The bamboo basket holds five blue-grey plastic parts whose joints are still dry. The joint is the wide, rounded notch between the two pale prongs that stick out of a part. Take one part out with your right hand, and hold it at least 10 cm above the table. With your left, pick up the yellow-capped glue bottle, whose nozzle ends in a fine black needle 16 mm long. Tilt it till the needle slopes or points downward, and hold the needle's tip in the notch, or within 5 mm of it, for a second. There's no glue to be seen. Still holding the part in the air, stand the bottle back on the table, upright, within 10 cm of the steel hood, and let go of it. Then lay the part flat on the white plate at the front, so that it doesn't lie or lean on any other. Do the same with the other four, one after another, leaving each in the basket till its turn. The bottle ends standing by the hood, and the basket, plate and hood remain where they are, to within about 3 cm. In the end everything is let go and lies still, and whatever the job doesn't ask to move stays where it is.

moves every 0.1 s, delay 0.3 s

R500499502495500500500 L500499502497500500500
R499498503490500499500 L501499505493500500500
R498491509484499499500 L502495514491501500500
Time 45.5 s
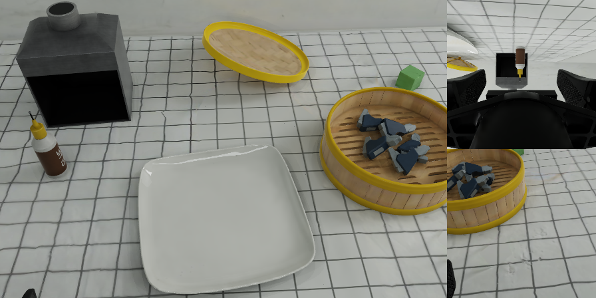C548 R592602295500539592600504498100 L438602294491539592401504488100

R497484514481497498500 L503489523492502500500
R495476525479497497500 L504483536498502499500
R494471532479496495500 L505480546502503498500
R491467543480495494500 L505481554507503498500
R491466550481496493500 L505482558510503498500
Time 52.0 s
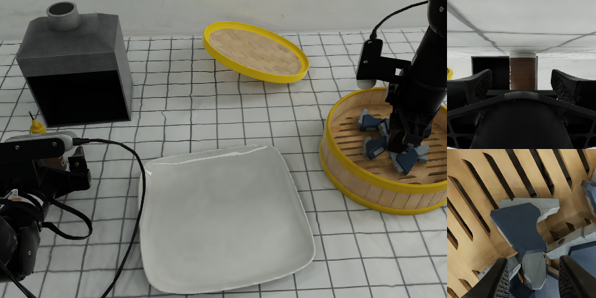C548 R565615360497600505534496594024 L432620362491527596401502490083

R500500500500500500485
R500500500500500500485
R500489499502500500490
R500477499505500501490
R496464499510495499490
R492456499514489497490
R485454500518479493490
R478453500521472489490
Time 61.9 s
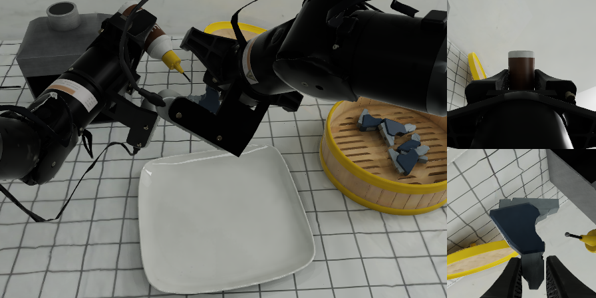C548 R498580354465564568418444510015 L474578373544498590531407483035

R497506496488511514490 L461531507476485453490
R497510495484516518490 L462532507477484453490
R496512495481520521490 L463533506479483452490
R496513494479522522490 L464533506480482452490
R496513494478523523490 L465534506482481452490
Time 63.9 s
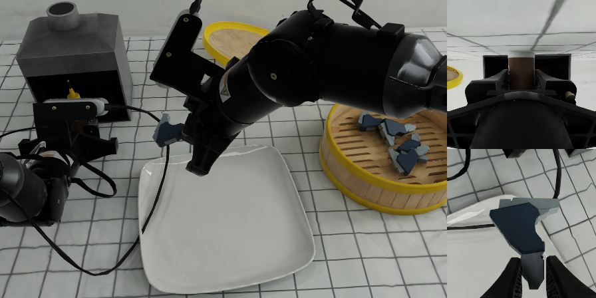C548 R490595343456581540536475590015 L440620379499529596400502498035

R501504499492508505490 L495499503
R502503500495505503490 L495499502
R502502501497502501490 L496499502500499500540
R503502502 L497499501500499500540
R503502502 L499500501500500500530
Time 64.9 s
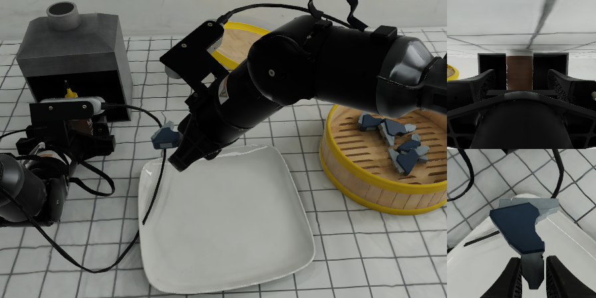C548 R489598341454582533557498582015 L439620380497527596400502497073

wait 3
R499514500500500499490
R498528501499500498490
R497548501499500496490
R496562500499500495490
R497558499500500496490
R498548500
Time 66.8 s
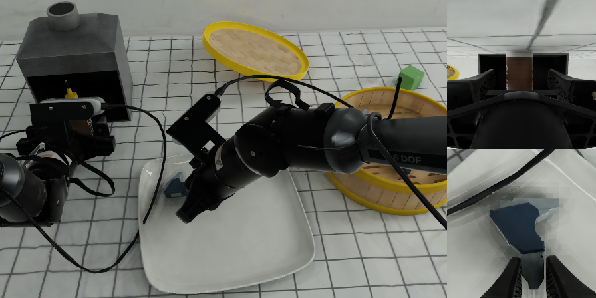C548 R489625342459586532558497582015 L439620380497527596400502497074

hold
hold
hold
R501500500499500500514
R501500500499500500514
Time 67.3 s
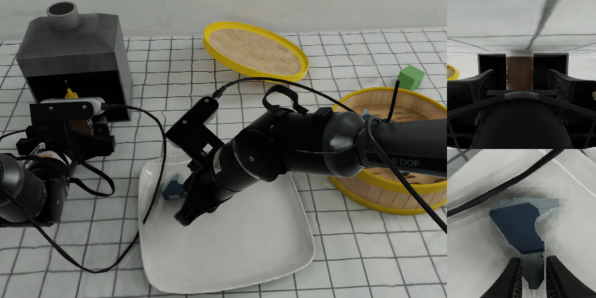C548 R489626341459585532557496582015 L439620380497527596400502497074

R501500500499500500511
hold
hold
hold
hold
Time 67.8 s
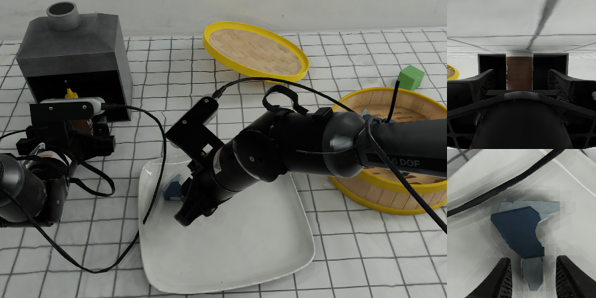C548 R489626341459585532557496582027 L439620380497527596400502497074

R504487498
R507473496500501499500
R525465499499505497540
R542462503498509496540
R561466508497514494532
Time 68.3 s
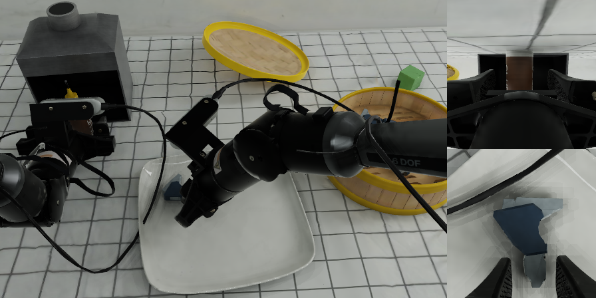C548 R489625340459586531557497582027 L439620380497527596400502497074

R574471512496518492512
R579475513496520491500
R581477512497521491500
R582482512497522490500
R582485512496524490500
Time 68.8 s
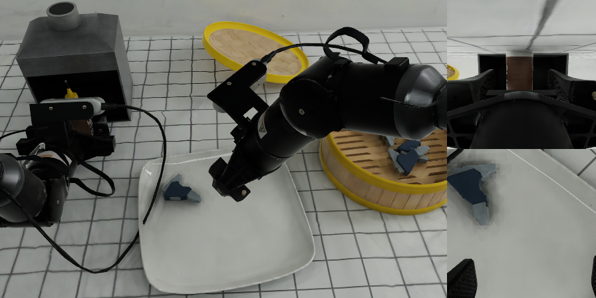C548 R508611342470590533568496573072 L439620380497527596400502497074

R583491512495525489500
R584495511495526489500
R583499510495527488500
R581500509494527488500
R566500507495522490500
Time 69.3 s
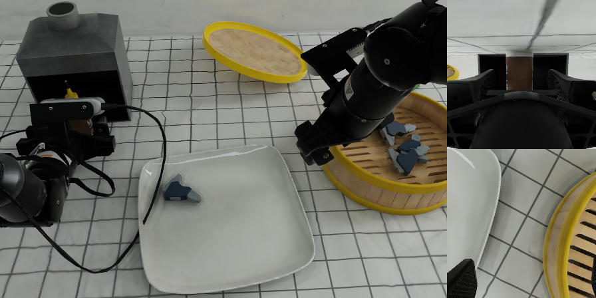C548 R539605347493594533586489549072 L439620380497527596400502497074

R552499506497518492500
R529499505499510495500
R514499504500505497500
R506499504
R504499504
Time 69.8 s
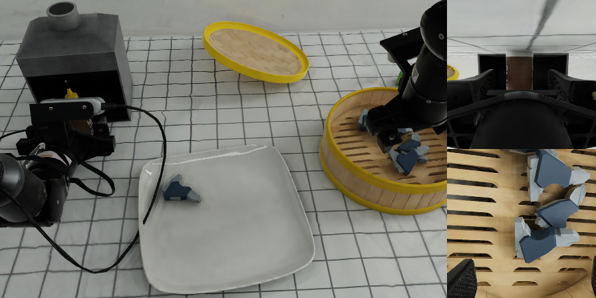C548 R564605350514596525595480523072 L439620380497527596400502497074

R504499504
R504499504
R503499503
R502499502
hold
hold
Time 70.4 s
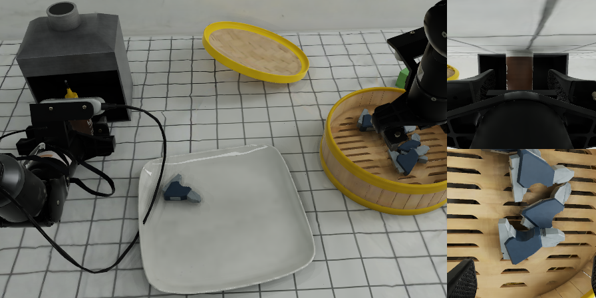C548 R566605351516595525595478521072 L439620380497527596400502497074

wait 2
R502513502497502498500 L500499500503500500500
R504526504494503497500 L500499500506500500500
R506532505494503497500 L500499500508500500500
R506531504495502497500 L500500499509500500500
R505525505 L500500499506500500500
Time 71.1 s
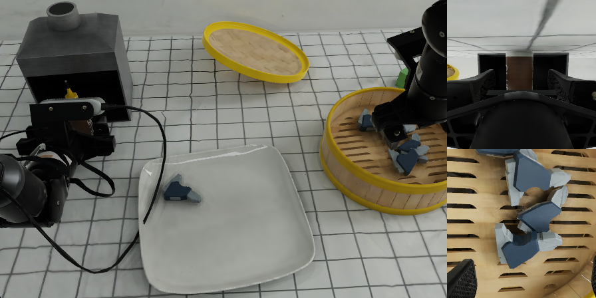C548 R566606352518595524595477520072 L439620380497526597400502497074

R504521506 L500499499503500500500
R502514505
R501508503
R500504500
R499503500
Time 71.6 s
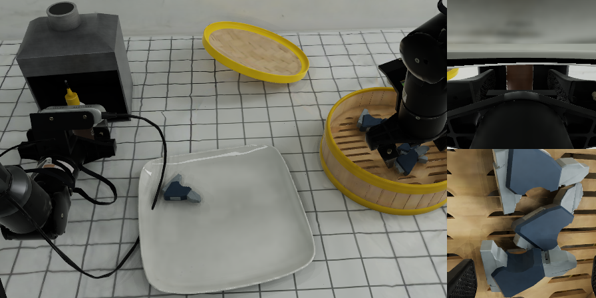C548 R569617353522596517595475518072 L439620380498517598400502497074

R499503499
R499503499
R499503499
R500501500
hold
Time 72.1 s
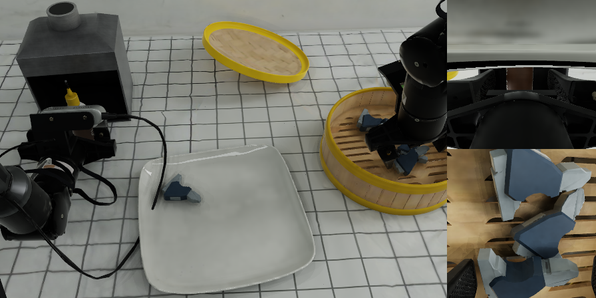C548 R569618354522596517595475518072 L439620379498518598400502497074

hold
hold
R500500500500500500469
R500500500500500500469
R500500500500500500481
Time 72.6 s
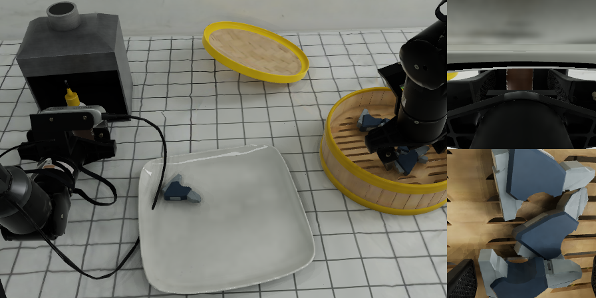C548 R569619354522596518595475518072 L439620379498518598400502497074

R500500500500500500485
R500500500500500500485
R500500500500500500485
R499489499
R498477498
R494464498503495502490
R488453499507490504490
R479447501514481506490
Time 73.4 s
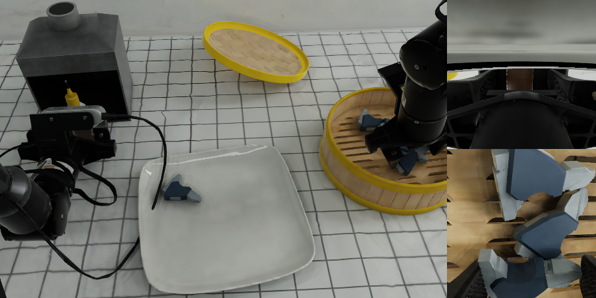C548 R569618354522596518595475518057 L439620379498518598400502497074

R473445502519474507490
R473455502519475507490
R475463503517479506490
R483478501510488504490
R489488500505493502490
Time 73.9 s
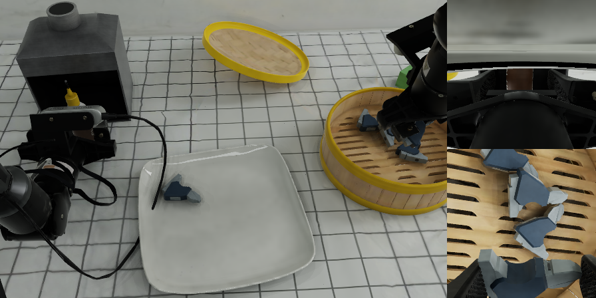C548 R566601354512593534591476533057 L439620379498518598400502497074

R493493499502497501490
R494495499
R494495499
R495495499
R496495499
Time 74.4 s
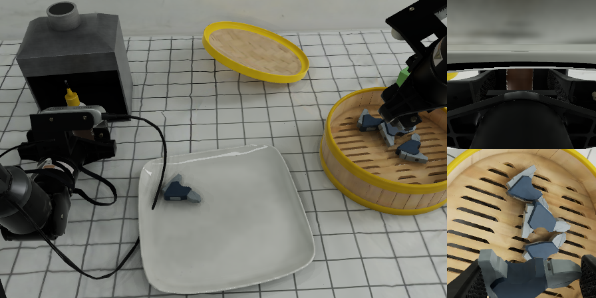C548 R562596355504589545587475542057 L439620379498518598400502497074

R497496500
R498498500
hold
hold
hold
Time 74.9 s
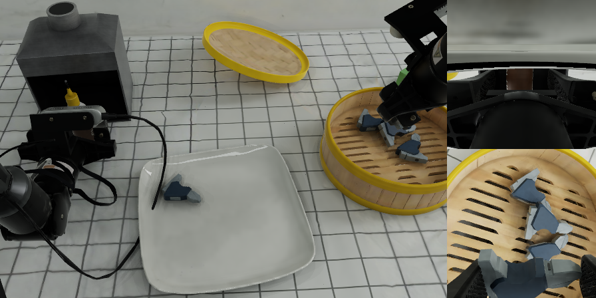C548 R561595354503589546587475543057 L439620379498518598400502497074

R490498500500499502490 L500500500500500500460
R480497500499497503490 L500500500500500500460
R463495500498495506490 L500500500500500500460
R452495499497494507490 L500500500500500500478
R445499497495493507490 L500500500500500500484
R442501496494493507490 L499500500500500500484
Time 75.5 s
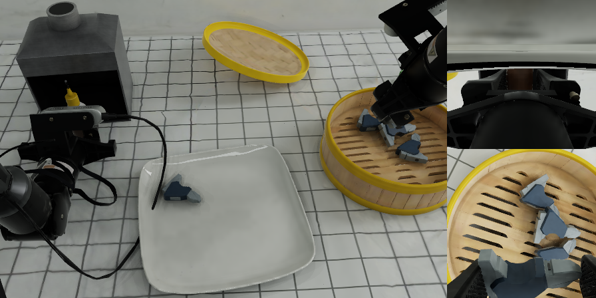C548 R557593354499589546587478545057 L439620379498518598400502497038

R441501496494493508490 L501486498500501502484
R441500496493493508490 L502473496500502504490
R441500496494493508490 L509461495503507518490
R441500495494493508490 L516455495506512532490
R441500495494493508490 L523456494508516544490
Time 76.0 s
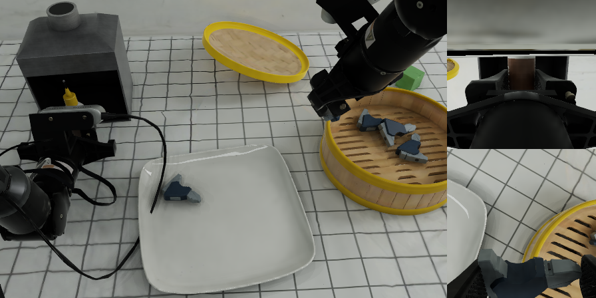C548 R534590354483589543583490554057 L439618379497518598400502497035

R441500495494493508490 L526457494510518549490
R445500495494493508490 L529459493511518551490
R448501495495493508490 L531459493513517551490
R460503496496494506490 L533461493515516551490
R470504497496496504490 L533462493516516551490
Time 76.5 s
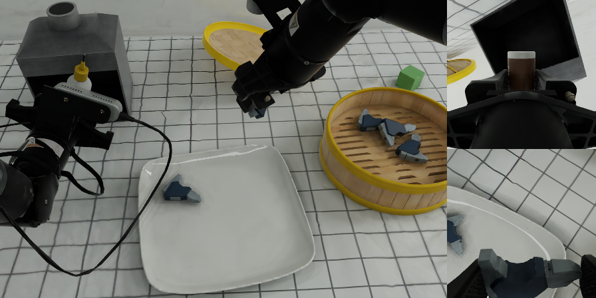C548 R510588353468588536578503562057 L445602376507511599410457511035

R485505498497498501490 L535464493518515551490
R494505498 L536466492519514551490
R499506499 L538466493521513550490
R500506499 L538466493523512549490
R501506499 L538465494525511547490
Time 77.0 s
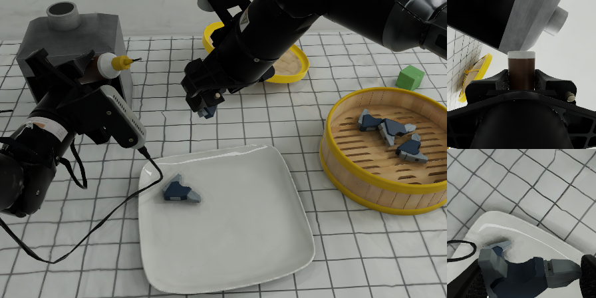C548 R496587352458585531573511567057 L458590372526503597463408513035

R501507499 L537465494526510546490
R501506499 L530471496523508537490
R500504500 L524476497519506529490
R500501500 L514484499512504517490
L508489500507502509490
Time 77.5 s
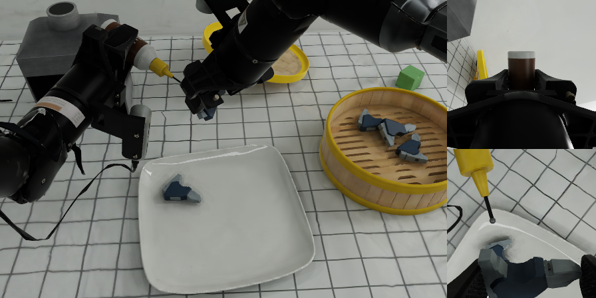C548 R496588352459586530573512567057 L470581370542498591527405486035

L504492501503501504490
L503493501502501502490
L503493501
L503493501
L502494501
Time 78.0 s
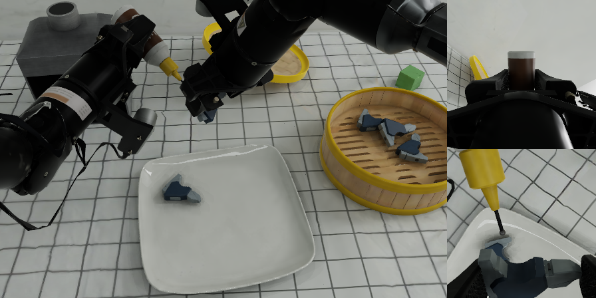C548 R496589352459586530573512567057 L474578369546497589544414474035

L502496501
hold
hold
hold
hold
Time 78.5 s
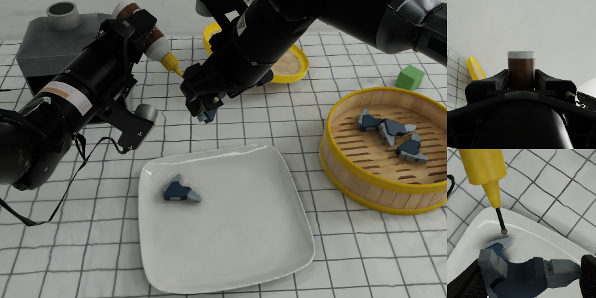C548 R496589352459586529573512567057 L475576370547496588544415473035

L504505496
L508510493
L510513491
L509513491
L505509494
L501507497
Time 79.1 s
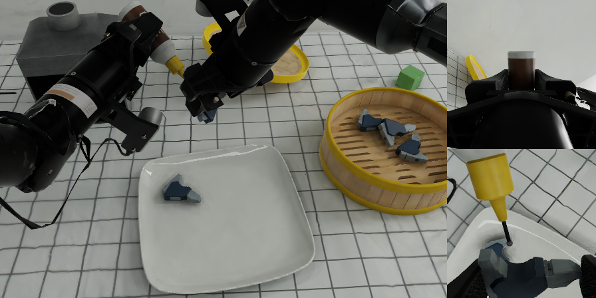C548 R496589352459586529573512567057 L477577369548496588545415472035

L498507500
L498506500
L498506500
L498506500
L499505500
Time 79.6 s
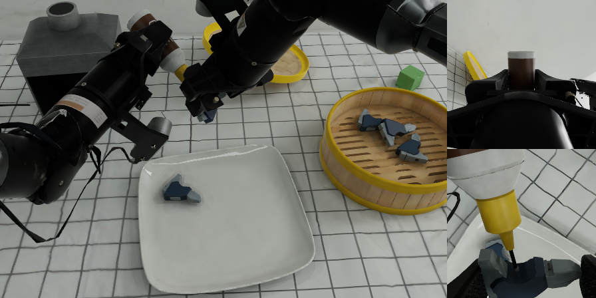C548 R496589352459586530573512567057 L479578367548496588545416471035

L500504500
L500503500
L500503500
L500502500
L500502500
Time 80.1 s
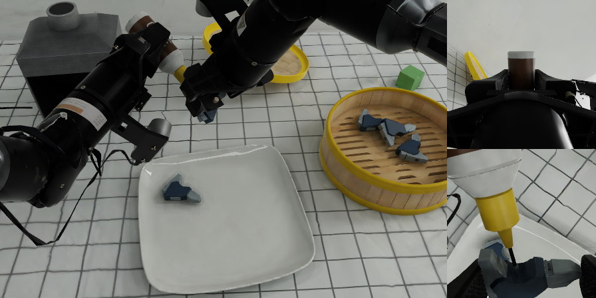C548 R496589352459587529573512567057 L479579367547495588544415472035

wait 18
L491495506500500499490
L482488513499500498490
L475495515492498487490
L470499515486495475490
L468507512482492464490
L466513510479490458490
R501501500496505502490 L464516509479488454490
R502502499493510504490 L463519509479487453490
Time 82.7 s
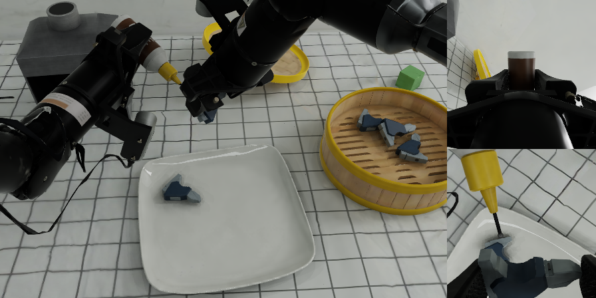C548 R496589352459587529573512567057 L472581370545500590531406484035

R504504498488519507490 L464520509481486452490
R506508497483525509490 L465521509483485452490
R508509496480530510490 L465522510485484451490
R510510496478532510490 L466522510486484451490
R511511496477533510490 L467523510488483451490
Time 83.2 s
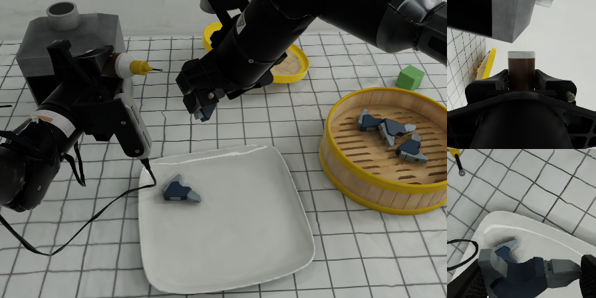C548 R495588352458586529580520556057 L461590372530506595472405515035

R512511495477534509490 L469524510489482451490
R512512494476534509490 L470525511491482451490
R512512494476534508490 L470524512493481451490
R512512494476534508490 L473519512496482456490
R513512494476534508490 L476515512498483462490
